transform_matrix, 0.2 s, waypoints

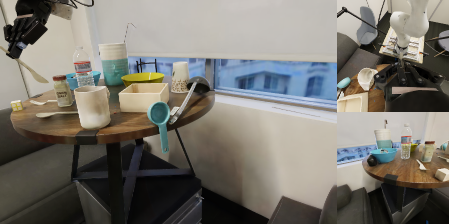R 278 13 200, -63 -22 -75, -28 96 -4, 10. Camera 62 -610 226, 76 55 -36, 57 -82 -5
matrix: -0.724 -0.282 -0.629 0.278 -0.185 0.959 -0.216 0.013 0.664 -0.040 -0.747 0.200; gripper: 0.010

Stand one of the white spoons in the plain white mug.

matrix: -0.657 -0.237 -0.716 0.303 -0.160 0.972 -0.174 -0.014 0.737 0.000 -0.676 0.213; gripper: 0.000
